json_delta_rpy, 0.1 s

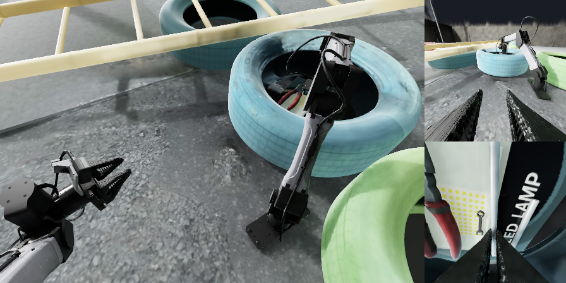R 257 -629 73, -7 3 -100, -88 -48 4, 9. L 262 62 223, 16 -99 0, -99 -16 1, 42. Camera -91 25 709, 51 -31 -80, -52 -85 0

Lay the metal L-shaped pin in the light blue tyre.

{"right": {"position": {"x": 0.2, "y": -0.7, "z": 0.1}, "grip": 0.00}}
